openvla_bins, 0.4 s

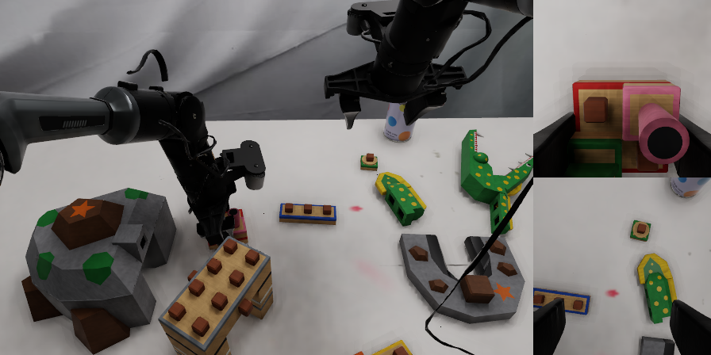R 156 -86 491, 5 43 90, 100 -6 -2, 75. L -69 77 584, 22 69 69, 19 67 -72, 63. Camera 471, -5 -73 -68

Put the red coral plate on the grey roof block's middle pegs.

128 128 128 128 128 128 194 131 96 82 130 118 116 130
